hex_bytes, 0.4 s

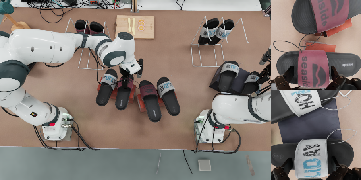R 806 952 392, -17 96 -22, 64 28 72, 89. L -52 921 364, -3 96 -28, -11 -28 -95, 88. Camera 1108, 0 95 33, 100 -1 0

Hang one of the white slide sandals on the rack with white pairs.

8038027F980780B805BB98017FC7F18027F9808BA1
